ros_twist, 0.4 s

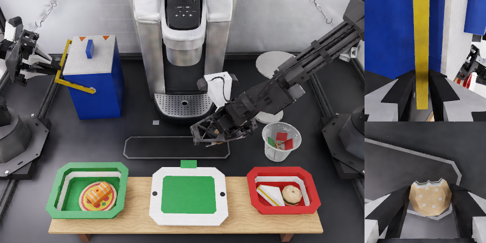R 13 -87 56, 46 11 -88, 27 -96 2, 38. L 156 342 161, 7 -88 -47, 4 -47 88, 12. Camera -497 0 668, 68 1 -74, 0 -100 -1

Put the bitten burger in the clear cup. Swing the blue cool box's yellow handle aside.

right_twist: {linear: {x: -0.013, y: -0.049, z: 0.048}, angular: {x: 0.02, y: 0.00, z: -0.19}}
right_gripper: {position: 0.034}
left_twist: {linear: {x: -0.001, y: -0.002, z: 0.001}, angular: {x: -0.01, y: 0.00, z: 0.00}}
left_gripper: {position: 0.032}
